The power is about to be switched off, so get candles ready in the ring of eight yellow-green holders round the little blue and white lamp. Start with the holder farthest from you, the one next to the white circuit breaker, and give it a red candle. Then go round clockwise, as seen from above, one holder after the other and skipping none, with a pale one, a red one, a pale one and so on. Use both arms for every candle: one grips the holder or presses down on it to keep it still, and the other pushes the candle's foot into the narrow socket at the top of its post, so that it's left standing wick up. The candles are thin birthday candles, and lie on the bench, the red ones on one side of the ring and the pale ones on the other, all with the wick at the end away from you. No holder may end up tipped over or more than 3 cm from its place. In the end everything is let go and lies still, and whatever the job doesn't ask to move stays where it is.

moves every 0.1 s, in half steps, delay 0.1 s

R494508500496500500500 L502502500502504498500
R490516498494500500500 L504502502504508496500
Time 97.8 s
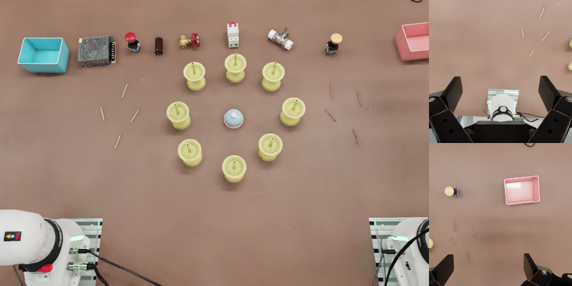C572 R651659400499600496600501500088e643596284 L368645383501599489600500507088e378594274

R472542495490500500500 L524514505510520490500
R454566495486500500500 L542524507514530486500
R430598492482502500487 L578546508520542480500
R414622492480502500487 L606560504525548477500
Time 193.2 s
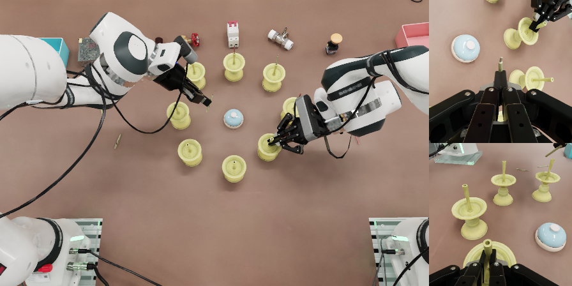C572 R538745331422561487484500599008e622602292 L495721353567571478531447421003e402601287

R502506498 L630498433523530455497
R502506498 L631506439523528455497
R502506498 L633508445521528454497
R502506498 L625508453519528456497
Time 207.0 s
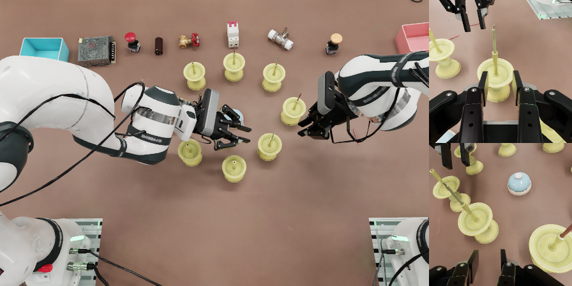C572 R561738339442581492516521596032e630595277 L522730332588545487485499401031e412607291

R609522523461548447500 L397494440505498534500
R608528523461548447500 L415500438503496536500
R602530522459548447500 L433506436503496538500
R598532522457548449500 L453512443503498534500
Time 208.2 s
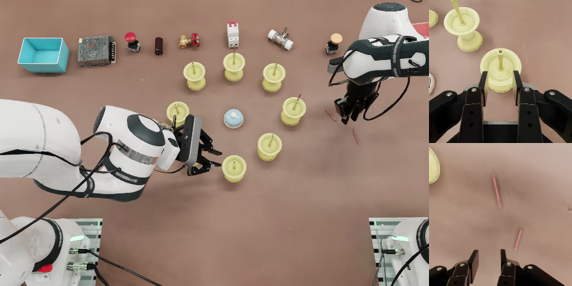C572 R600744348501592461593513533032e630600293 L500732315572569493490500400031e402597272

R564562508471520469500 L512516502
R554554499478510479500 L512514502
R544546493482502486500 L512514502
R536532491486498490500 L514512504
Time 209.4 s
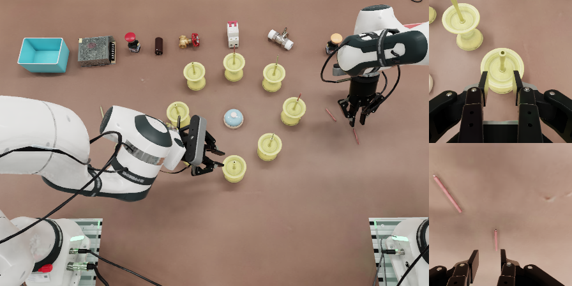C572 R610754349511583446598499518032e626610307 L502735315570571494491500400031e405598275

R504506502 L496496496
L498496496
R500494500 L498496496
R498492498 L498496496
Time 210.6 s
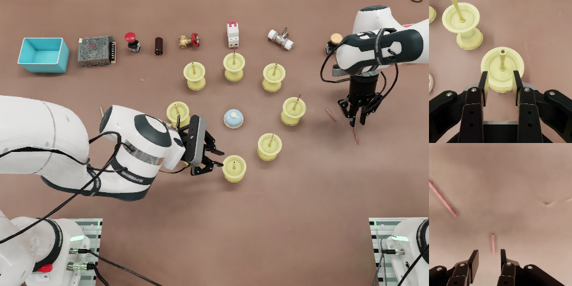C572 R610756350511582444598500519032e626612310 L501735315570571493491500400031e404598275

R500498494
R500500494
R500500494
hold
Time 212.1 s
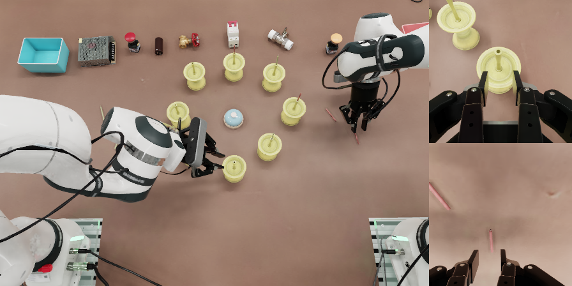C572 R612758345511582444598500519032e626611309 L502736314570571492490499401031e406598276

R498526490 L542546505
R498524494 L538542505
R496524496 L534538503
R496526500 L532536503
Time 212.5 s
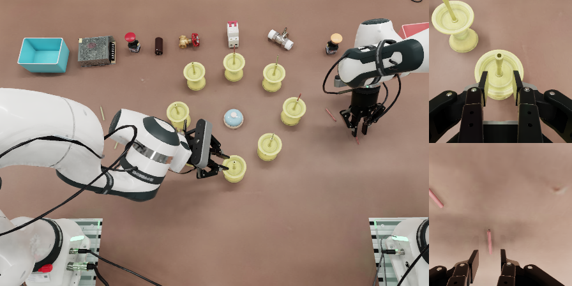C572 R613760342511582444598499519032e626611309 L506740314571570491490498401031e409601279

R496524502 L526530505
R494522504 L522528505
R494522504 L518524506
R494520504 L516524506504496502500
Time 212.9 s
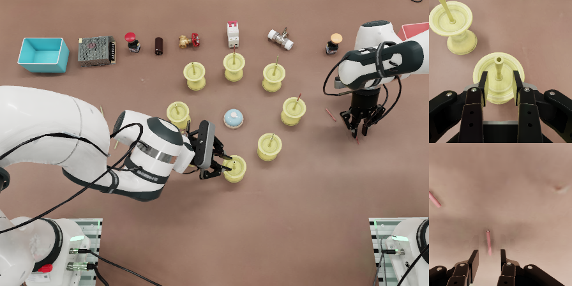C572 R613761342511583445598499519032e626611309 L507741313571570491489498401031e411602281

R494522506 L514522504504496502500
R494522504 L514522504504496502500
R494518504 L512522504
R494514504 L508518506
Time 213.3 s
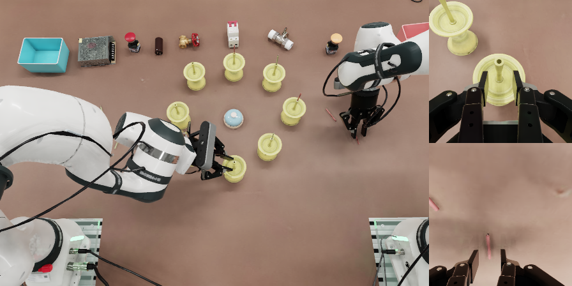C572 R613763342511583445598500519032e626612310 L508742313571570492490499400031e412603281

R492508506 L504512508e516506496
R492506508 L500504508e508502490
R492504508 L498496504
R492506508 L500492496
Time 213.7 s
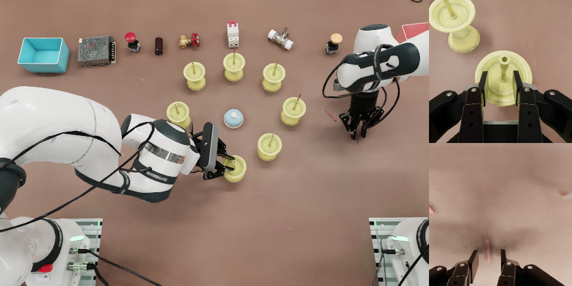C572 R613764342511583445598499519032e626612310 L509745315570571494491500400031e415604282

R492504508 L500490494
R492504508 L498490496
R492504508 L498490498
R492504508 L498490498
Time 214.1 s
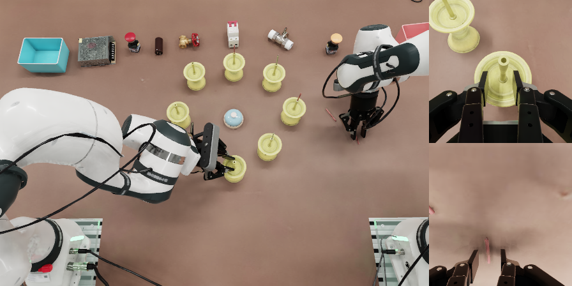C572 R613764342511583445598500519032e626613311 L509745314570571494491500400031e415604282

R494504508 L498490496
R496502506 L496492496
R498502502 L496494494
L494496494
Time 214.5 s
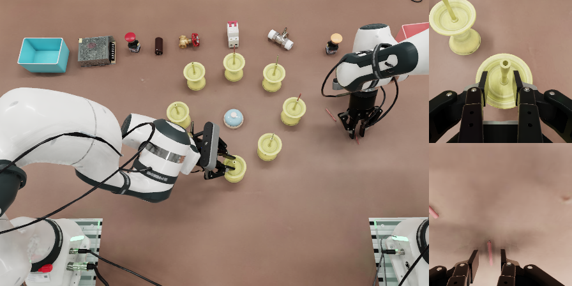C572 R612765342510583445598500519032e625613311 L510745315571570494491500400031e415604282

L494498494
L496500496
hold
hold
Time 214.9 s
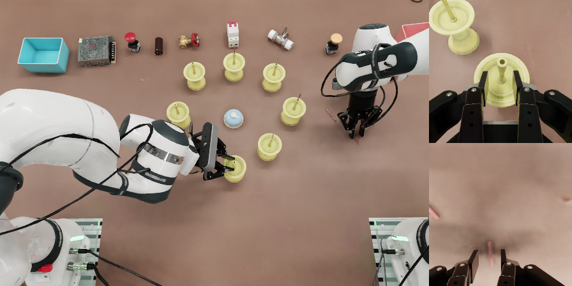C572 R612765343511583445598500519032e625613311 L509744314571570494491500400031e414603281

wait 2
R500500500
R500498498
R500498498500500500468 L500500500500502502468
R500498498500500500468 L500500500500502502468
R500498498500500500468 L500500500500502502469
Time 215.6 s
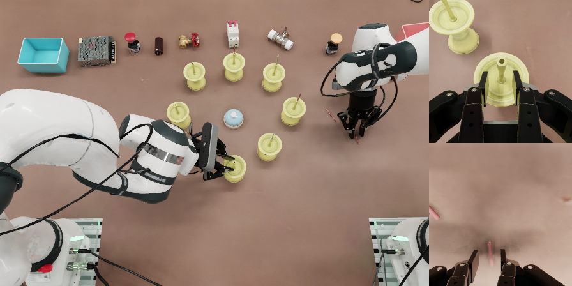C572 R612765343511583445598500519024e625613311 L509744314571570493492499400022e414603281

R502500498502500500482 L500500502500502502486
L500500502502502502492
R502498500 L500500502502502500492
L500500502502500500492
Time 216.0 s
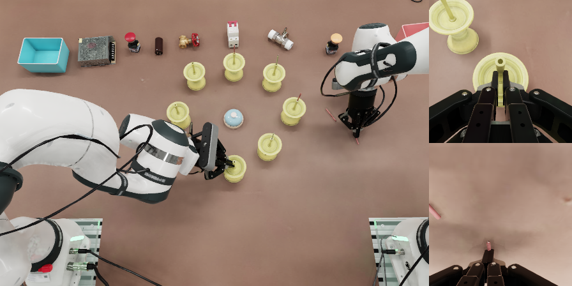C572 R612765343510582444598500519003e625613311 L509744314571570493491499400007e414603281

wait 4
R500488498 L500502502
R498478498 L500504502
R484454494506498506497 L500506502
R470430489510494514497 L500508502
R444402479517486528497 L500508502
R423380468523480539497 L500508502
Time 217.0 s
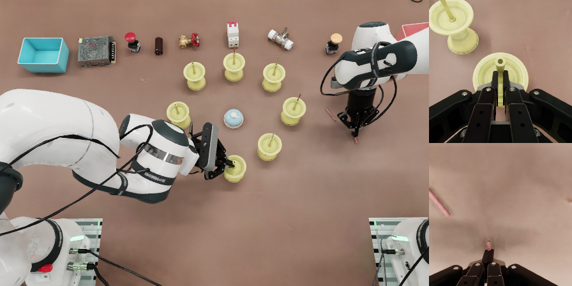C572 R609762343508584446598504521003e625611308 L509744314571570493491500400007e414603281

R405370456529476547497 L500508502
R399370446533474549497 L500508502
R397378442535472551497 L500508502
R397386440535470551497 L502508500
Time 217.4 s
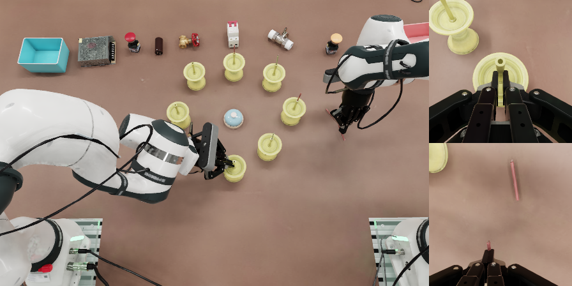C572 R595749341495589455593521531003e628602295 L509744314571570493490500400007e414603281

R395396440535470551497 L502508500
R395404444535470551497 L502508500
R393410443535472549497 L502508500
R391416445535472549497 L500508500e510504494
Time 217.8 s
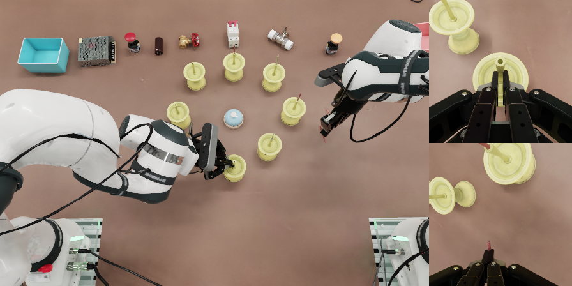C572 R574734333472591469575541551003e633594275 L509744314571570494491500400007e414603281

R389420445535470551497 L500508500e510504492
R387422445535470551497 L500508500
R385428447535470551497 L498508498
R383432447535470551497 L496508498
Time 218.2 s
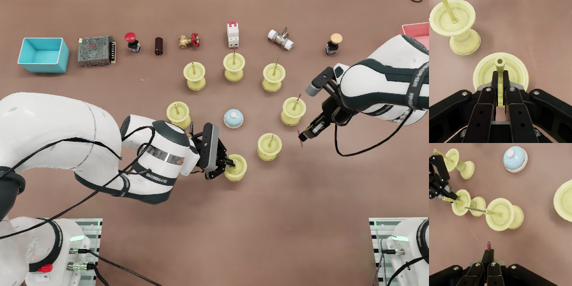C572 R555724327450584477553550568003e636593265 L510744314571570495491501400007e415604280

R381440447535470551497 L496508498
R379446447535470553497 L496508498
R379458449535470553497 L496508498
R379472453533470551497 L496508496
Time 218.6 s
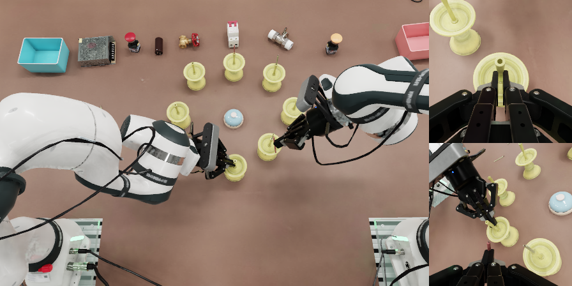C572 R538717320433572481531550581003e637592262 L510744314571570495491501400007e415604279

R389502461529472543497 L496508496
R393522467523474539497 L496508496
R410540478513482526497 L496508496
R428550488506488516497 L496508496
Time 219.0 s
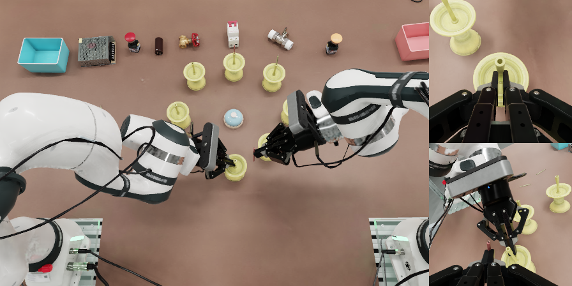C572 R523717313419556483507539592003e631593267 L510744315571570494491501400007e415604280

R448540495500492508497 L496508496
R458524497500494506497 L496508496
R464500497500496508497 L496508496
R470484497500498508497 L496508496
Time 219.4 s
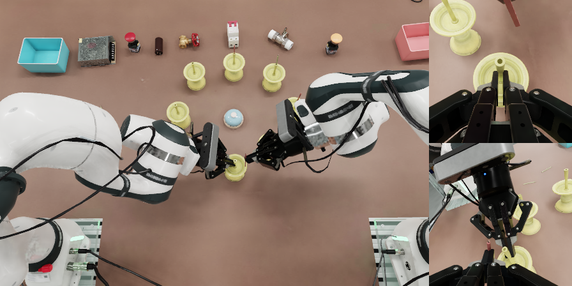C572 R519726312419555481503537593003e623596275 L510744315571570494491501400007e415604280

R474476495500498508497 L496508496
R474474493500498508497 L496508496
R476476493500498508497 L496508496
R476476493500496508497 L496508496
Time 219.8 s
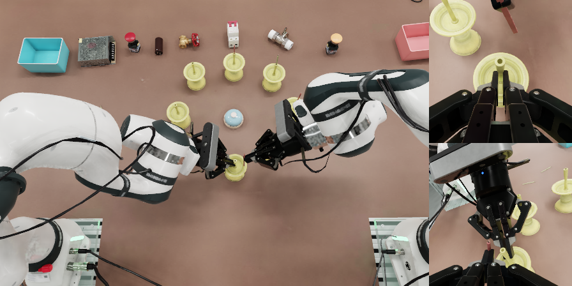C572 R518726312418555481504537593003e622597276 L510744315571570494491501400007e415604280

R480478494500498506497 L496508496
R488484498 L496508496
R496492500 L496508496
R502496502 L496508496
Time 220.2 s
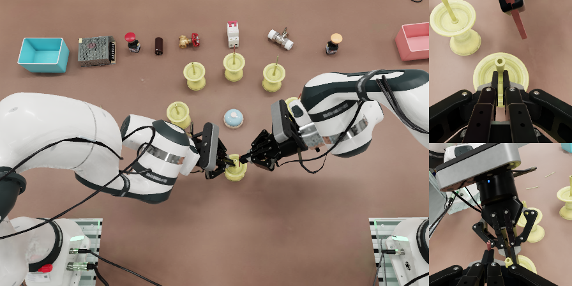C572 R515724311417553480501537593003e622597276 L510744315571570494491501400007e415604280

R506496502 L496508496
R506498502 L496508496
R506498502 L496508496
R504498500 L496508496
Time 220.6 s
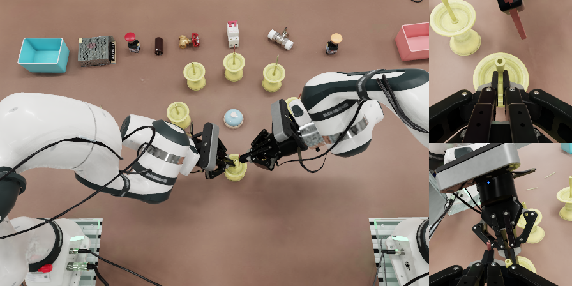C572 R514724312417552480502537593003e622597276 L510744315571570494491501400007e415604280

R504498498 L496508496
R504498496 L496508496
R504498496 L496508496
R504498496 L496508496
R504498498 L496508496
R504498498 L496508496
L496508496
L496508496
L496508496
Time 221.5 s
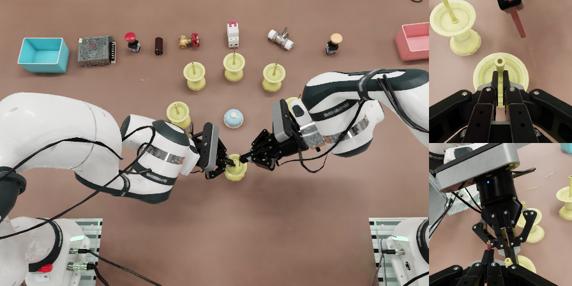C572 R515724312417552480502538593003e622596276 L510744315571570494491501400007e415604280

L496508496
L496508496
L496508496
L496508496
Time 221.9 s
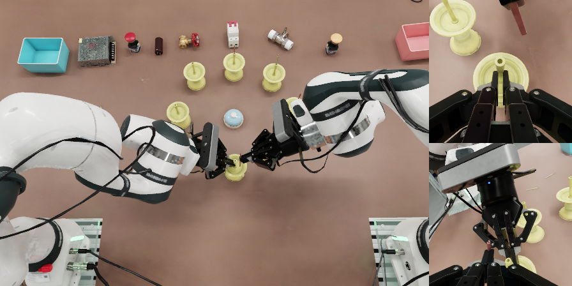C572 R515723311417552481502537593003e622596276 L510744315571570494491501400007e415604280

L496508496
R490510512500500504497 L496508496
R481518522500502508497 L496508496
R475526527500502506497 L496508496
R473536531 L496508496
R473536527 L496508496
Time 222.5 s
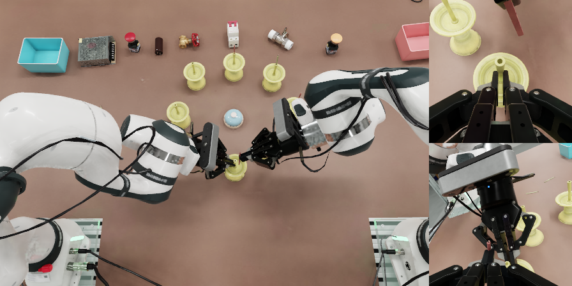C572 R515723313415550481501537593003e622597276 L510744315571570494491501400007e415604280

R475532523 L496508496
R478528519 L496508496
R482524518 L496508496
R484520516 L496508496
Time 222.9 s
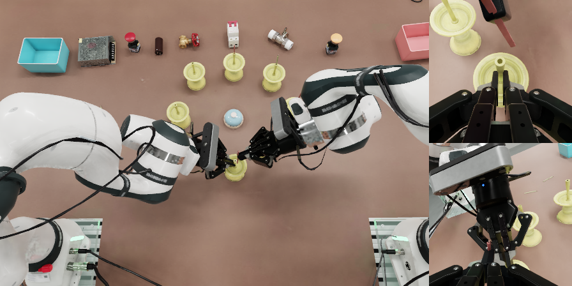C572 R513725314415550481501537593003e620598279 L510744315571570494491501400007e415604280

R484520516 L496508496
R486520514 L496508496
R490518508 L496508496
R494512504 L496508496
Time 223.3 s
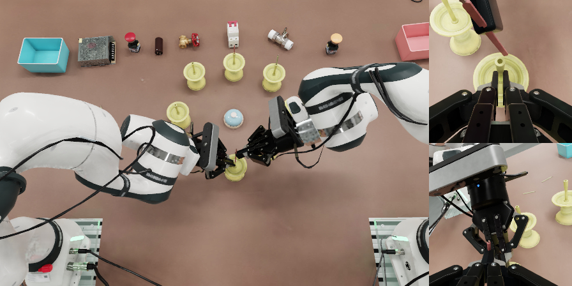C572 R512726316415550481501537593003e619599280 L510744315571570494491501400007e415604280

R496504500 L496508496
R500496496 L496508496
R500492496 L496508496
R502492494 L496508496
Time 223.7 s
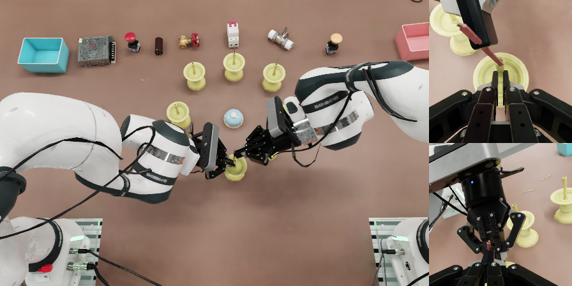C572 R511728316415550481501538593003e617600283 L510744315571570494491501400007e415604280

R502492494 L496508496
R502492494 L496508496
R504492496 L496508496
R504492496 L496508496
R504492498 L496508496
R506494498 L496508496
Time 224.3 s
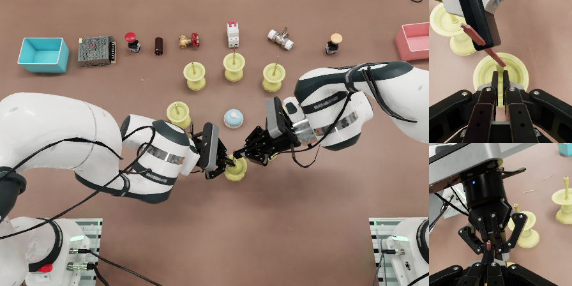C572 R511728316415549481501538593003e617600282 L510744315571570494491501400007e415604280

R506496498 L496508496
R508500498 L496508496
R506502496 L496508496
R504502498 L496508496
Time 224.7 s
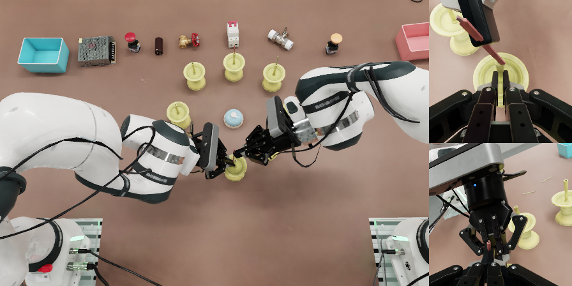C572 R511727316415549481501537593003e617599282 L510744315571570494491501400007e415604280

L496508496
L496508496
L496508496
R500504500 L496508496
R500508500 L496508496
R500510500 L496508496
R500512500 L496508496
R498514502 L496508496
R498516502 L496508496
R498516502 L496508496
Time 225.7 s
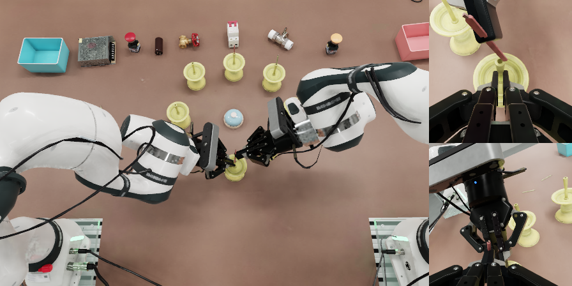C572 R512728316415550481502538593003e618599281 L510744315571570494491501400007e415604280

R498518502 L496508496
R498518504 L496508496
R496518506 L496508496
R496518508 L496508496
R496518508 L496508496
R496518508 L496508496
R496518508 L496508496
R494518508 L496508496
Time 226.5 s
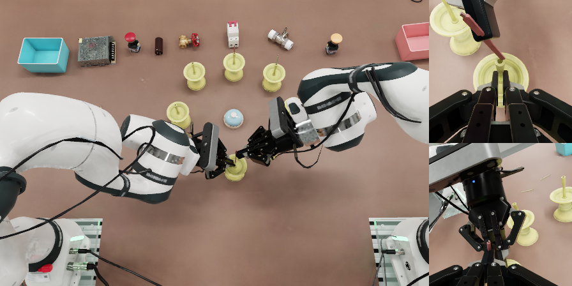C572 R512728316415550482502538593003e618599282 L510744315571570494491501400007e415604280

R494518506 L496508496
R494518506 L496508496
R494518504 L496508496
R494518504 L496508496
R494518504 L496508496
R492516506 L496508496
R494514506 L496508496
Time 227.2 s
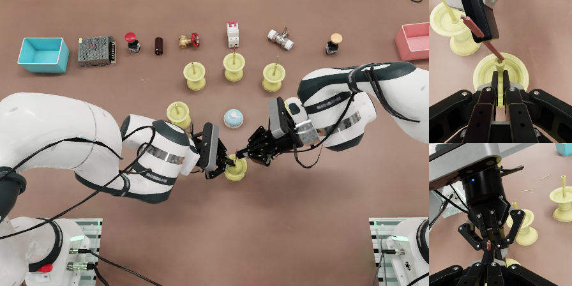C572 R513729316415550482502537593003e617599282 L510744315571570494491501400007e415604280

R496512504 L496508496
R498510502 L496508496
R498510502 L496508496
R498510502 L496508496
R498510502 L496508496
R498510502 L496508496
R498510502 L496508496
R498508502 L496508496
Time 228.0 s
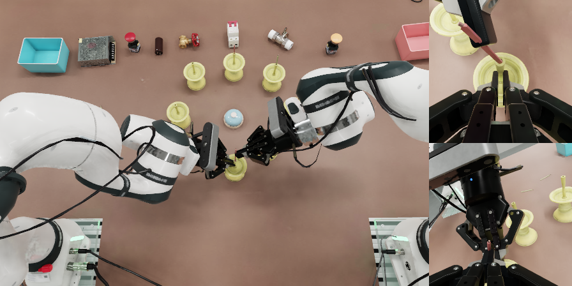C572 R512729317415549481501537593003e617600283 L510744315571570494491501400007e415604280

R498508502 L496508496
R498506502 L496508496
R498506502 L496508496
R498506502 L496508496
R498506502 L496508496
R498504502 L496508496
R498504502 L496508496
R498504502 L496508496
R498504502 L496508496
R498504502 L496508496
R498504502 L496508496
R498504500 L496508496
R498504500 L496508496
R498504498510500500497 L496508496
R498506496518500500497 L496508496
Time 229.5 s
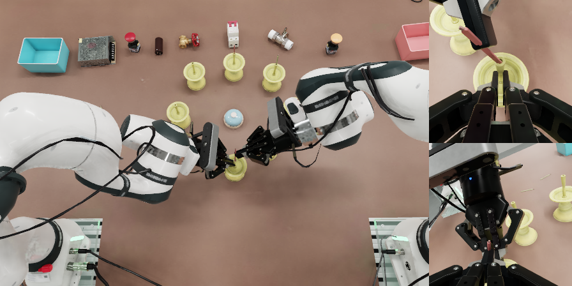C572 R512730317415549481501537593003e616600283 L510744315571570494491501400007e415604280

R498508492528500499497 L496508496
R498508488534502497497 L496508494
R500508484538502495497 L498508492
R503510478540502493497 L498508490
